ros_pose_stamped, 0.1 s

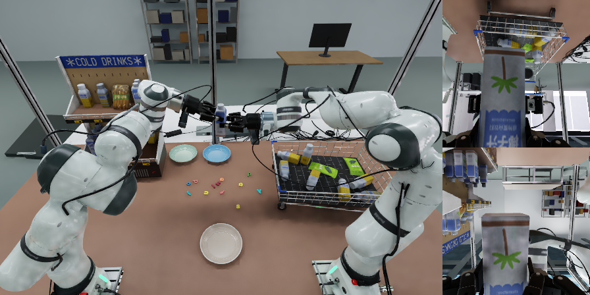R 476 -23 494, 1 100 0, -100 1 0, 52. L 477 -23 522, -4 -92 -39, 100 -5 0, 52. Camera -361 8 996, 79 -3 -61, -4 -100 0
right_pose: {position: {x: 0.4756, y: -0.0234, z: 0.4937}, orientation: {x: -0.497, y: 0.503, z: 0.499, w: 0.501}}
right_gripper: {position: 0.0521}
left_pose: {position: {x: 0.4772, y: -0.0232, z: 0.5223}, orientation: {x: 0.604, y: 0.575, z: -0.399, w: 0.381}}
left_gripper: {position: 0.0517}

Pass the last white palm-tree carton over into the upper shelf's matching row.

right_pose: {position: {x: 0.4735, y: -0.0215, z: 0.4928}, orientation: {x: -0.499, y: 0.503, z: 0.499, w: 0.499}}
right_gripper: {position: 0.0210}
left_pose: {position: {x: 0.4756, y: -0.0260, z: 0.5262}, orientation: {x: 0.606, y: 0.570, z: -0.400, w: 0.385}}
left_gripper: {position: 0.0117}
